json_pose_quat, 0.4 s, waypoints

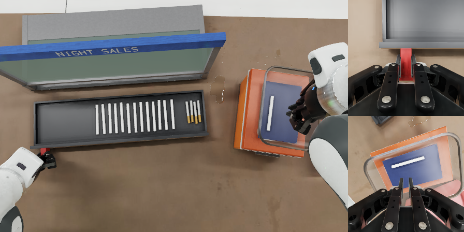R 552 -280 258, -1 3 -100, 89 -45 -2, 14. L 449 401 45, 34 3 -94, 8 -100 0, 18. Camera 446 18 877, 15 -2 -99, 0 -100 2
{"right": {"position": [0.552, -0.280, 0.258], "rotation": [0.014, -0.851, -0.525, -0.002], "gripper": 0.014}, "left": {"position": [0.449, 0.401, 0.045], "rotation": [0.006, -0.984, -0.039, -0.173], "gripper": 0.018}}

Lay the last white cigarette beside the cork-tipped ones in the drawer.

{"right": {"position": [0.564, -0.275, 0.258], "rotation": [0.035, -0.952, -0.304, -0.003], "gripper": 0.006}, "left": {"position": [0.449, 0.401, 0.044], "gripper": 0.000}}
